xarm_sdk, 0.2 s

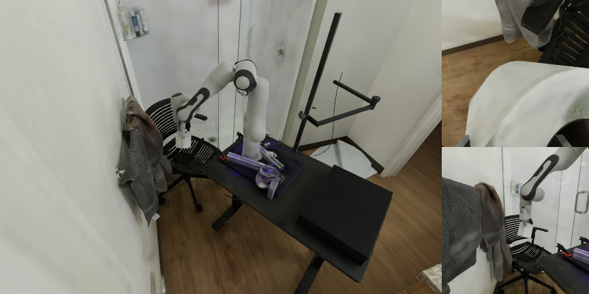R 403 -231 221, 1 14 -99, -27 -95 -14, 35. Camera 559 937 1148, -26 -70 -67, -94 35 0
arm.set_servo_cartesian([402.8, -231.2, 220.9, -172.1, 1.7, -15.4])
arm.set_gripper_position(386)

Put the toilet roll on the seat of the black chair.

arm.set_servo_cartesian([417.3, -276.8, 185.2, -176.7, 3.8, -16.2])
arm.set_gripper_position(0)
